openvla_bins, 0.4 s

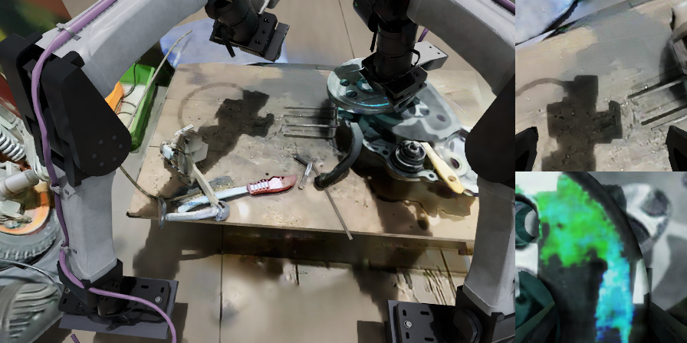R 270 -152 608, 31 41 86, 43 75 -51, 54. L -2 -250 595, 27 3 96, 88 39 -26, 85. Camera 618, -4 -47 -88

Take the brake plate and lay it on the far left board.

129 128 129 128 128 129 85 128 128 128 128 128 128 242
